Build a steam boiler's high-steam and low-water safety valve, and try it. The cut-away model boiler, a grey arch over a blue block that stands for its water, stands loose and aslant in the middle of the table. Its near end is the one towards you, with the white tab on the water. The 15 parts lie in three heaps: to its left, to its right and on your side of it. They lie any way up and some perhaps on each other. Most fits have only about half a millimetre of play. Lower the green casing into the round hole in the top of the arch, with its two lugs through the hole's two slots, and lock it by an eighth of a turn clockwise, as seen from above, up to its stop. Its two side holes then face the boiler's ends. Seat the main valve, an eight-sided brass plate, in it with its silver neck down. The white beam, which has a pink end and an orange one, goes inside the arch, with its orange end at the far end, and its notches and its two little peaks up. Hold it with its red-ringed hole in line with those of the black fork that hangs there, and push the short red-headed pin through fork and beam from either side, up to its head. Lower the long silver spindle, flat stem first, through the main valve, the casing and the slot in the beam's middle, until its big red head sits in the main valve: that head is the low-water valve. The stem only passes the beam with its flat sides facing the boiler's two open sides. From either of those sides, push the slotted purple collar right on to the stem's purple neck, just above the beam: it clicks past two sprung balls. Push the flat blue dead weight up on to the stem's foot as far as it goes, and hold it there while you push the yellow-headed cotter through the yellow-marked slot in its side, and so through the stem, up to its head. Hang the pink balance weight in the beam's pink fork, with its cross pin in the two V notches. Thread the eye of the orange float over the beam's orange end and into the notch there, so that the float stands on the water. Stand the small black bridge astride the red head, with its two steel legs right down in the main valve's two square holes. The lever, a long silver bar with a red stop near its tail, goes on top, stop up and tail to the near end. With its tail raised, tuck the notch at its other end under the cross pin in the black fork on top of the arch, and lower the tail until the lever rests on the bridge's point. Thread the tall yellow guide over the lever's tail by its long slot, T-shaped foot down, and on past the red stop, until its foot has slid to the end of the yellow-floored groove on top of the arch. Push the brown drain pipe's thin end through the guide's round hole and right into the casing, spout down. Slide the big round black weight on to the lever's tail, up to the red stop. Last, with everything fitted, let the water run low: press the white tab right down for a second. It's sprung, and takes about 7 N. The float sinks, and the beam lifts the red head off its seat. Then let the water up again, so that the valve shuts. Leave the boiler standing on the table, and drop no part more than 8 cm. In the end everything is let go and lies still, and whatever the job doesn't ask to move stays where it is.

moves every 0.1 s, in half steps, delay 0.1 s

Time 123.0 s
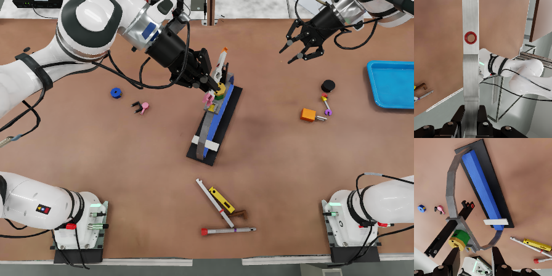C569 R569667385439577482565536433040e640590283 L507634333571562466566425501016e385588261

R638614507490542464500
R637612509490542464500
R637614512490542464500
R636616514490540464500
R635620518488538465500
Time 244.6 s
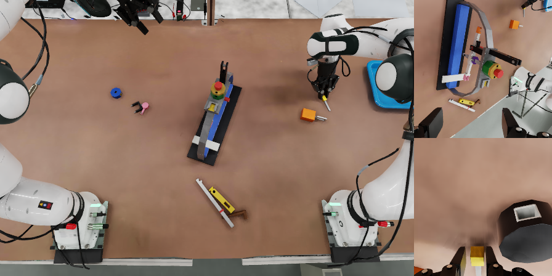C569 R641758399516583446595502532026e639627341 L462649397558571459576435495070e389599312

hold
hold
hold
hold
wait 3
R501500502502498499474
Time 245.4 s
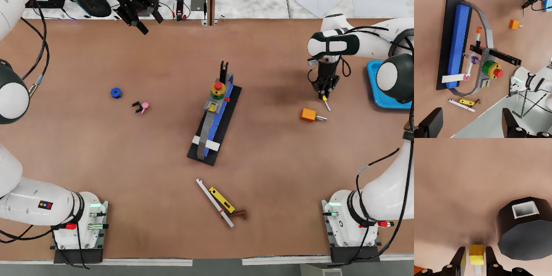C569 R642757399516583446595502531026e639627340 L462649397558571459576435495070e389599312

R501500502502498499474
R501500502502500499476
R500500500500500500484
R497500500500500500484
R497500500500500500484
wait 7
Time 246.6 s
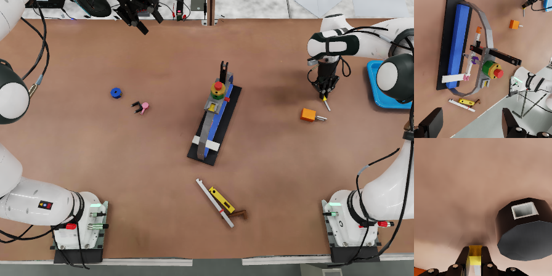C569 R642757399517583447595501531016e639626340 L462649397558571459576435495070e389599312

hold
R500486500 L490512501503502497500
R500470500 L479522503505504496500
R500438500500502503490 L457548505512510492500
R500408497501504504490 L438570508516514488500
R496370493502512511490 L415598512527522482500
R490346488504518520490 L399616511533528477500
R461340476505526530490 L387624510540532473500
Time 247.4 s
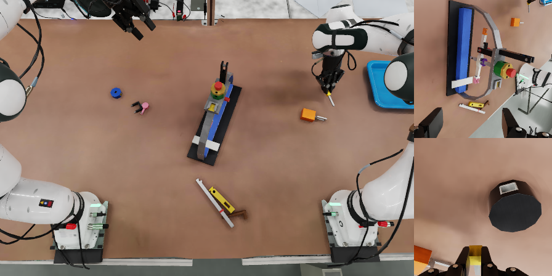C569 R643745401515584449596501529016e640620335 L453660399560569460569430483070e386599312

R435344464506532537490 L386626509545536472500
R413358454507532542490 L387624507550538470500
R400370449508534543490 L392622509553540470500
R393380447507536544490 L394622509555542469500
R391384447507538544490 L397622512556544470500
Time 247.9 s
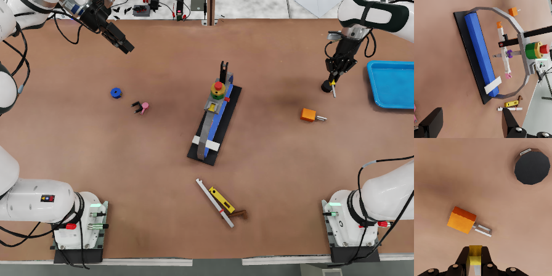C569 R632717397488588453598518511016e644605320 L432683402565567465546428447070e381600314

R392384448505538546490 L397622515558544469500
R392384451505540546490 L397622518558544469500
R390382452506540547490 L397622518559542470500
R391380454506540547490 L395622519559542470500
R390376455506540547490 L395624519559540470500
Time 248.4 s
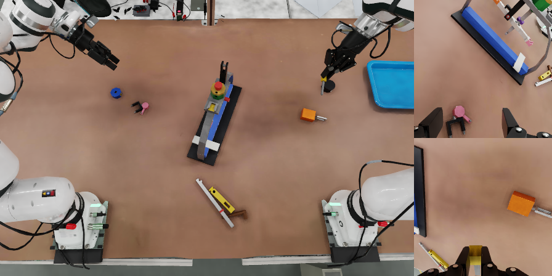C569 R614697388457582463590543489016e645595302 L412707404570565470512448416070e374605320

R391374456505538546490 L396624521559540473500
R390372458505538546490 L396626524556536476500
R389370461504536544490 L396626529554534477500
R391370462504532541490 L400624531547530481500
R395370464504530539490 L403624531542528482500
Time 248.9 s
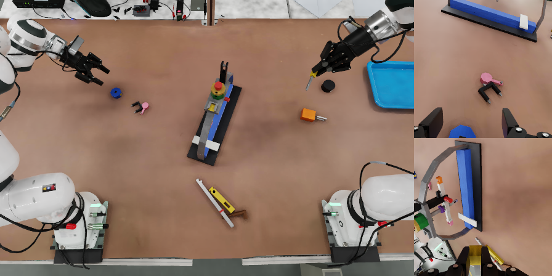C569 R595677378431568476572563471016e643590281 L392730406575562476484481403070e364615329

R407382472506524532490 L436608526532522488500
R418394478505520527490 L464594520523518493500
R436416490505514522490 L496564514514512498500
R451432498506510519490 L511542509508510501500
R465450509506508516490 L509520508505506503500
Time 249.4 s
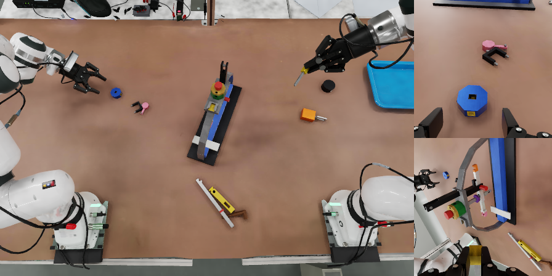C569 R582662371421560485560571464016e641589265 L383748408578559479474499403070e356628336

R473458515505506515490 L501508507504504505500
R477462517503506513490 L494506505504504505500
R477462517503504513490 L493504504504504505500
R477460517503504513490 L493504504503504503500
R477460517505504515490 L493504504501504504500
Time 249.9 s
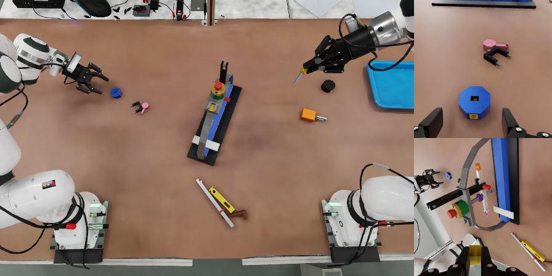C569 R581661371420559487559572463016e641589263 L385749408578559479473501404070e356629337

R482466516505502512490 L493504501
R489474512504500507490 L496506501
R497482508 L498506501
R501490507 L500506500
R501496504 L500506500
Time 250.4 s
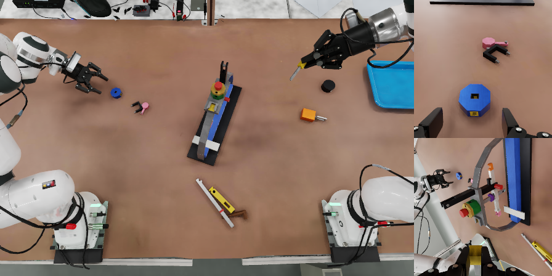C569 R578656372417555489555575464016e642589263 L384749409577560478472501404070e356629337

L497506500
L497504500
hold
hold
hold
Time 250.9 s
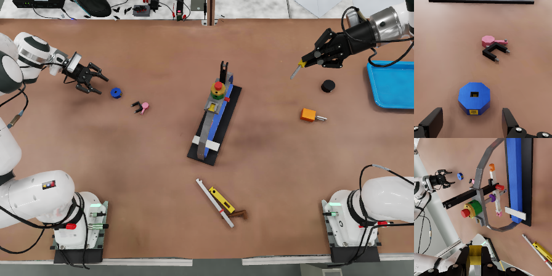C569 R578656372417555489555576464016e642589263 L384750409576561478471500404070e357629337

hold
hold
hold
R501504502
hold
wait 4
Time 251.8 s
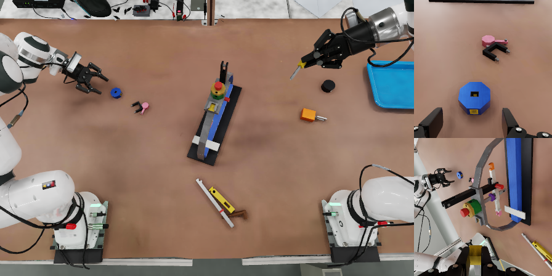C569 R578656373417555489555576464016e642589264 L384750409576561478471501404070e357629337

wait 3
L509502498
L516508497
L526516493
L535524491501500502500
L536528490
L536530490
L535526491
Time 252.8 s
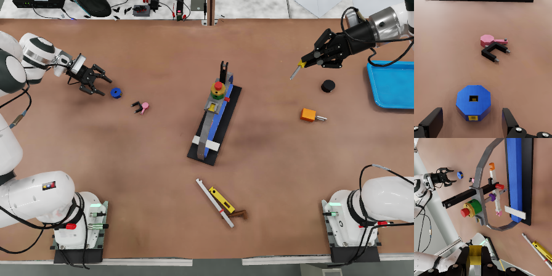C569 R578656373417555489555576464016e642589264 L387753408575561476470500405070e358630338

L533522493503496497500
L529520494503494497500e488498495
L527516495505494496500e486496493
L523512496505494496500
L517508496503494497500
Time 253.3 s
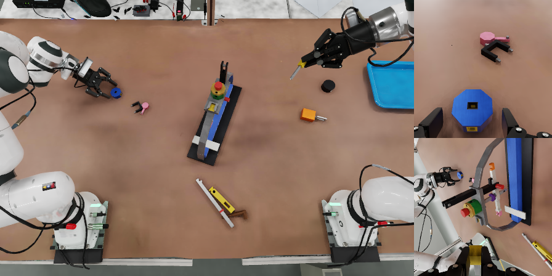C569 R578656373417555489555576464016e642589264 L392757406575562475469499405070e360631339

L510506496503494497500
L509504498503494497500
L509502498503494497500
L507500499503496497500
L507500499502496496500
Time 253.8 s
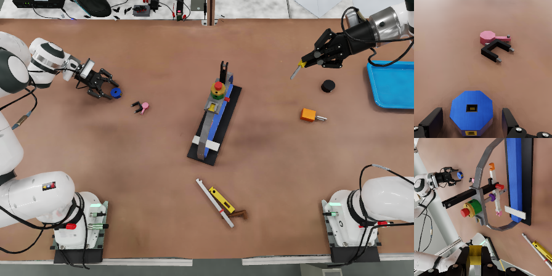C569 R578656373417554489555576464016e642589264 L393758406575562476469499405070e360631339

L507498499502496496500
L506500498502494496500
L504500499503496497500
hold
L502496499
L503496500
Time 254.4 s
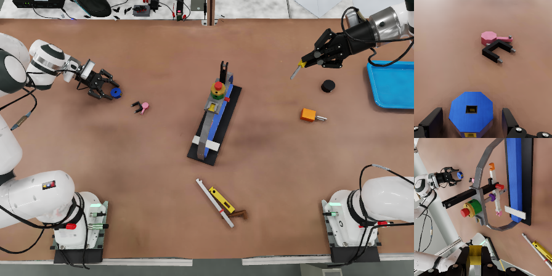C569 R578656373417554489555576464016e642589264 L394758406576561477471500404070e358631339

L501494502
L501494502
L500494500
L500494500
L500496500
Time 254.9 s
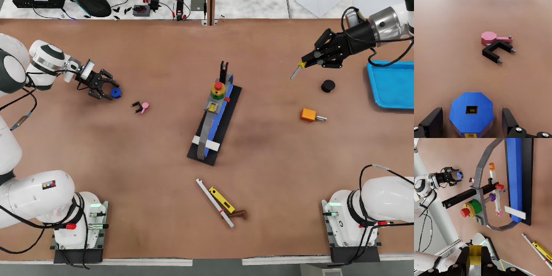C569 R578656373417554489555576464016e642589264 L394758406576561477471501404070e358631338

hold
hold
hold
hold
hold
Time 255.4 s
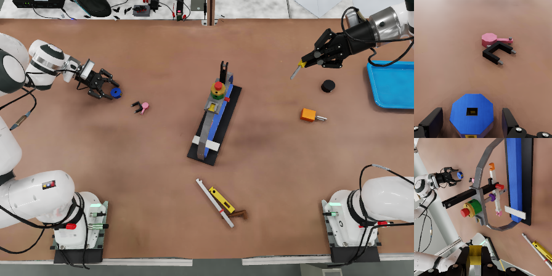C569 R578656373417554489555576464016e642589264 L394758406576561478471501404070e358630338

hold
L500500500500500500460
L500500500500500500460
L500500500500500500460
L500500500500500500460
L500500500500500500460
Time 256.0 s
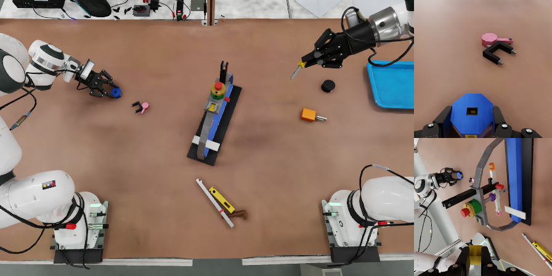C569 R578656373417554489555576464016e642589264 L394758406576561478471501404048e358630338

L500500500500500500460
L500500500500500500460
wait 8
L500486500
L500472500
L512442495
L523416490
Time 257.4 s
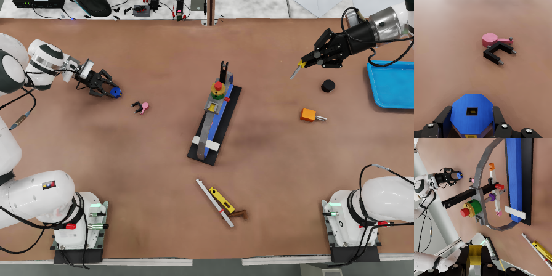C569 R578656373417555489555576464016e642589264 L394757406576561479471502404048e359629337

L571412475
L614416460
L650430447494500500490
L664448443494498502490
L666460441495498504490
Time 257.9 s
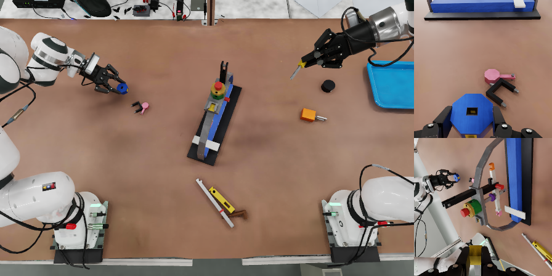C569 R578656373417555489555576464016e642589264 L410743403577560478470504405048e365618332

L663468444
L657472446498498501490e542460466
L657476449501498502490e539468472
L657482452502500499490
L658488454502500499490
